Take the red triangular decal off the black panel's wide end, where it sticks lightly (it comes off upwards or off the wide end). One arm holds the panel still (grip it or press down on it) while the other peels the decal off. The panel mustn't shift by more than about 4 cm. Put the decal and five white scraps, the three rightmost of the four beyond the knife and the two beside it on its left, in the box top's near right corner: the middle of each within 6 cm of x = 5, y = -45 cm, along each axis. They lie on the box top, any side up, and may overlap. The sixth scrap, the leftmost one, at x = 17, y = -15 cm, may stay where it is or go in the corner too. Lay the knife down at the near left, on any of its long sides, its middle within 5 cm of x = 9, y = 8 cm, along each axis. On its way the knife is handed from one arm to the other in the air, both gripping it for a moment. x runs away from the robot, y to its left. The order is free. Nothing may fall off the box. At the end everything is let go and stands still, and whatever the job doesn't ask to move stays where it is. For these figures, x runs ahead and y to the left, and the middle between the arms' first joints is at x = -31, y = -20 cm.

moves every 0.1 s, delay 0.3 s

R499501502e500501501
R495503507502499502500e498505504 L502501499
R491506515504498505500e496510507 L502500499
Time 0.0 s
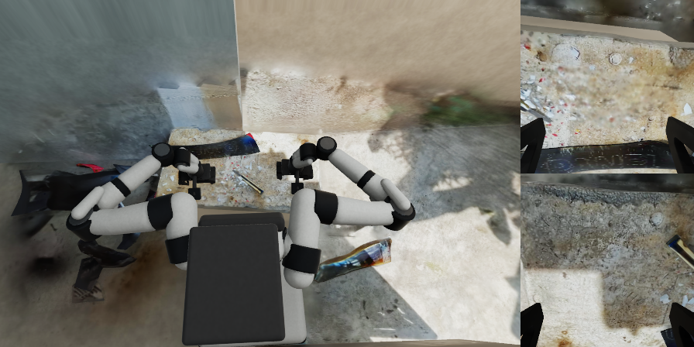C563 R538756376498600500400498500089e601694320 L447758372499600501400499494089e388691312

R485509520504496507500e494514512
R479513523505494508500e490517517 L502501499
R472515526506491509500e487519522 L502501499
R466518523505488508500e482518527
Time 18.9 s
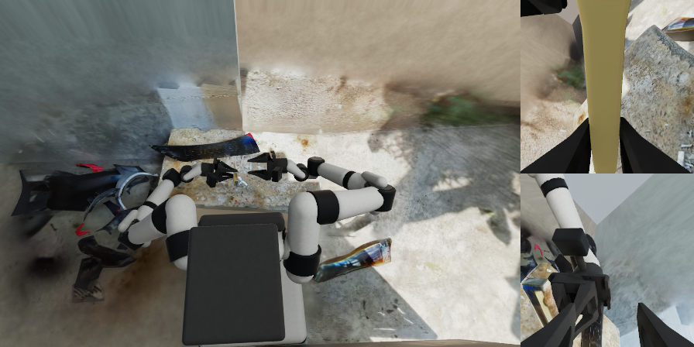C563 R494733378400500496498426567043e591693332 L480767385594533495470577444020e403733314

L437548513511506542490e499500501
L428540516509504542490e499500500
L425530517507502540490e499500500
L428520515506501535490e500501500
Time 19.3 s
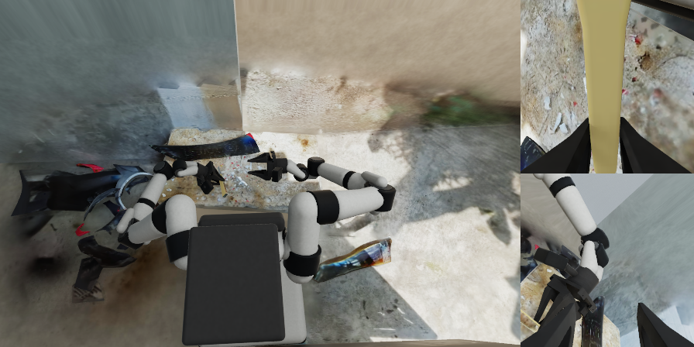C563 R494733378400500496498426567043e591693332 L459789387559581494425552460020e402733315

L437510512504500529490e500501500
L452504509503499523490e500501500
L472502505501499514490e500501500
L489500502500500505490e501501500
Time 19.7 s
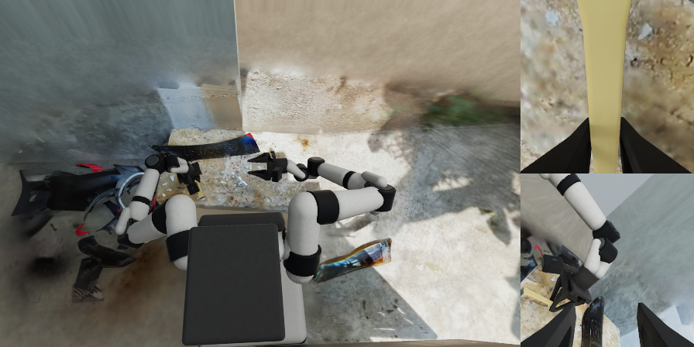C563 R494733378400500496498426567043e591693332 L429797392511599499408510462020e402732315

L496500501
L498500501
L497500500
L497500500
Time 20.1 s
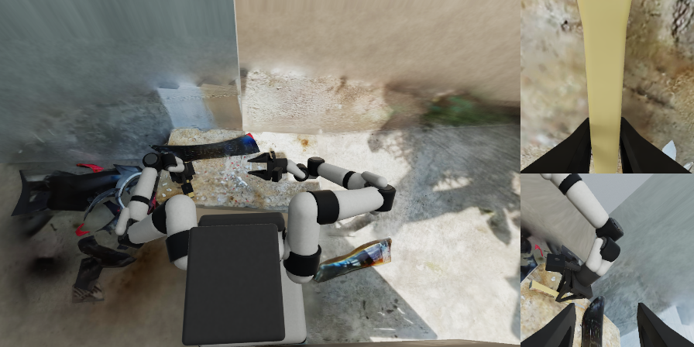C563 R494733378400500496498426567043e591693332 L423797393500600500407500463020e402733315

L497500500
hold
hold
hold
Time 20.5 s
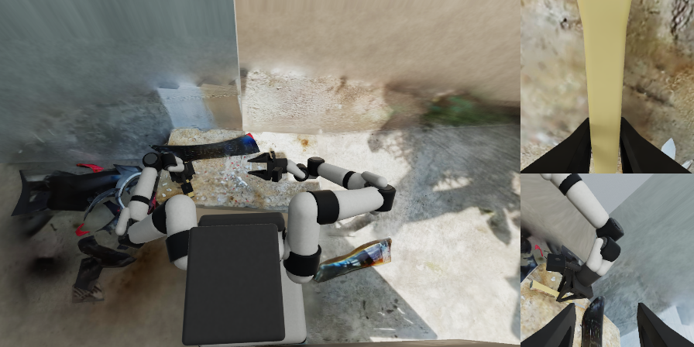C563 R494733378400500496498426567043e591693332 L422797393500600500407500463020e402733315

hold
L500502500
L500504500
L501505500
L501504500e493489502
L502504500e492487502
L499504500
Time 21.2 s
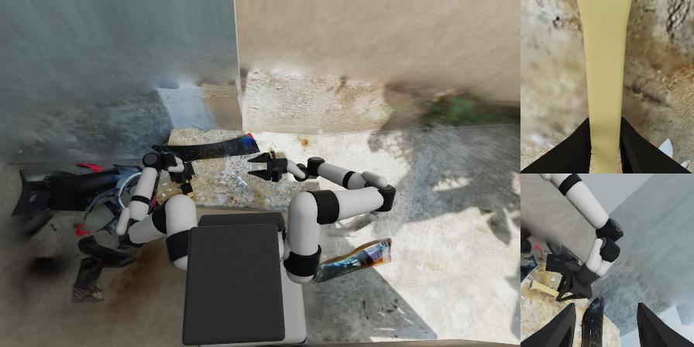C563 R494733378400500496498426567043e591693332 L421798393498600500407498463020e402733315

L497501503
L501502502
L502503501
L502504501e498495501
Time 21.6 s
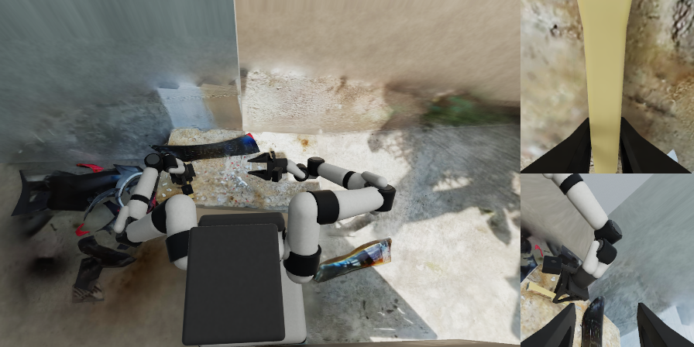C563 R494733378400500496498426567043e591693332 L422801392499600499407498463020e401731316

L503504501e498495501
L501504500
L500504501
L502504501
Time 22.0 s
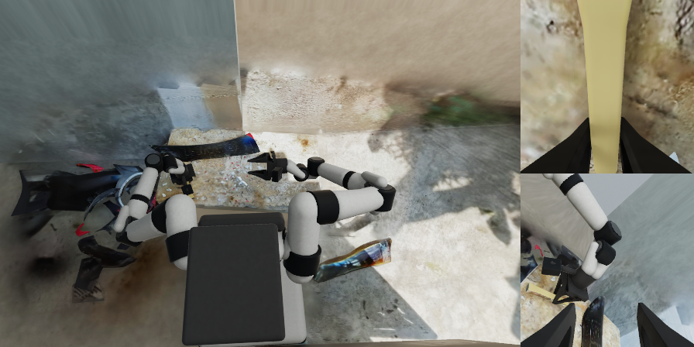C563 R494733378400500496498426567043e591693332 L422802393499600499407499463020e401731316

L502505500
L500500500500500500490
L500500500
hold
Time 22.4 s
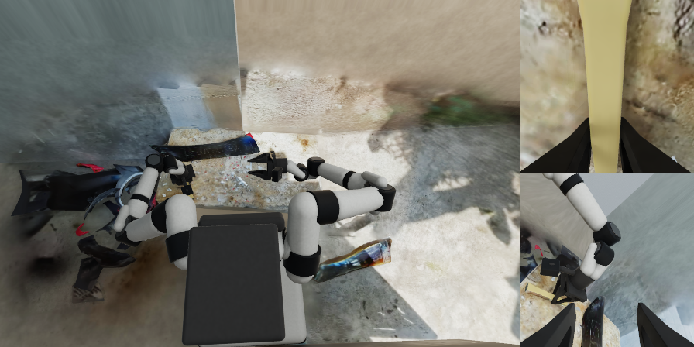C563 R494733378400500496498426567043e591693332 L421803393498600500407498463020e401730316

L502501500
L502500500500500499525
L501499499500500499525
L501498499500500500521
L500500500500500500500
L500500500
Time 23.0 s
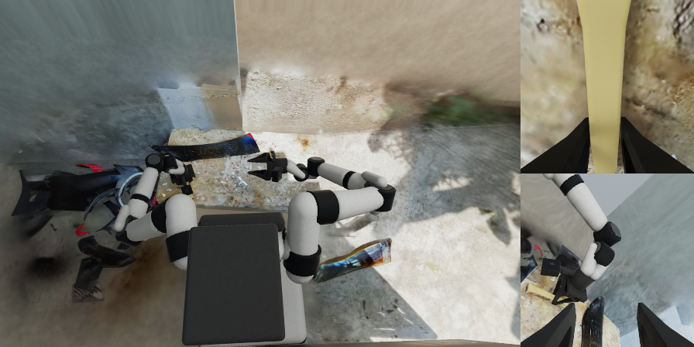C563 R494733378400500496498426567043e591693332 L420803393497600500407497464040e401730317

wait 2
L501493500
L501486500
L501478500
L501474502
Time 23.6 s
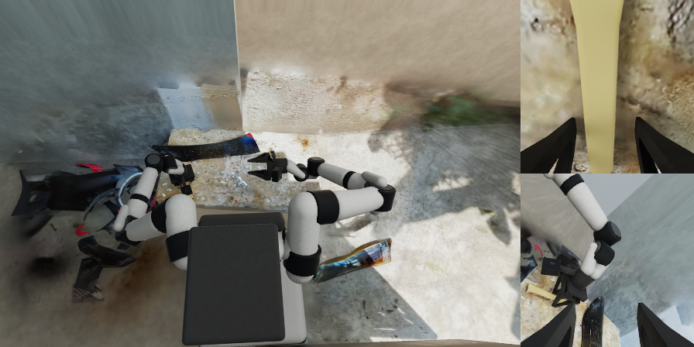C563 R494733378400500496498426567043e591693332 L420802392497600499407497463043e400729316

L504473506501500500482
L508474510500500500482e494476511
L514476515500500499473e498476517
L514475520501500500483
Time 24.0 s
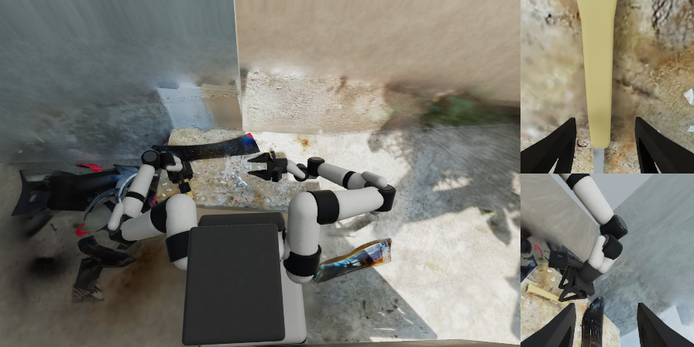C563 R494733378400500496498426567043e591693332 L420793393497600500407497463034e398724317

L508484515501499500493
L508494505500500499505
L503502498499500499505
L502503498
